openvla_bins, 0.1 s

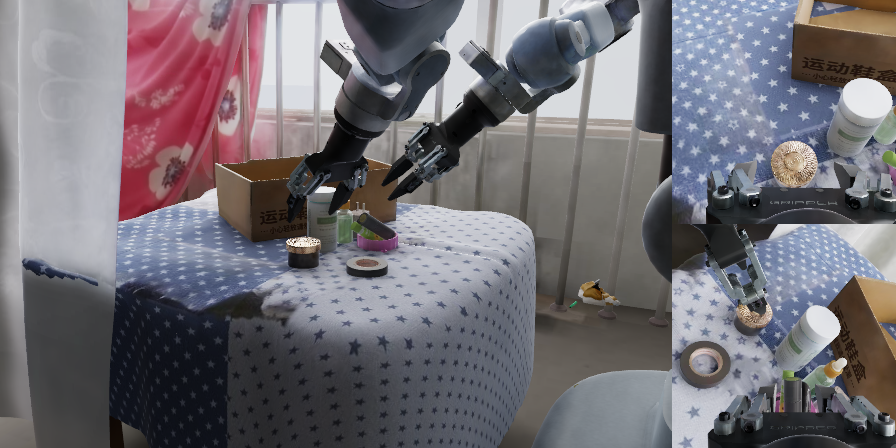R 86 -57 915, -71 63 33, -22 -63 74, 36. L -36 -14 846, -37 66 66, 78 -17 60, 72. Camera 298, 0 -96 -27

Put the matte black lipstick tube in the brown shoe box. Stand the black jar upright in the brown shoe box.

125 132 130 128 128 128 88 128 128 128 128 128 128 176
